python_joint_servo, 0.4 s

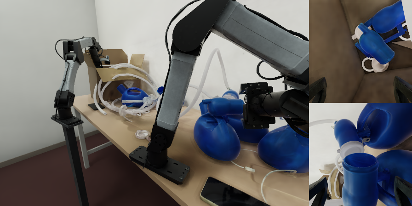R joints -74 102 72 -88 -66 -34, 215 -512 182, 83 43 -35, -28 -22 -93, 85. L joints 31 123 137 -82 5 66, 418 542 232, 35 11 -93, -54 -79 -30, 84. Camera -312 -514 333, 78 54 -30, 57 -82 0
right.servo_j([-1.298, 1.788, 1.255, -1.529, -1.160, -0.596])
right.gripper.move(0.085)
left.servo_j([0.536, 2.154, 2.397, -1.438, 0.085, 1.152])
left.gripper.move(0.084)

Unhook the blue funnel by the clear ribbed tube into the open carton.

right.servo_j([-1.298, 1.788, 1.255, -1.524, -1.160, -0.596])
right.gripper.move(0.086)
left.servo_j([0.528, 2.139, 2.424, -1.478, 0.098, 1.137])
left.gripper.move(0.085)
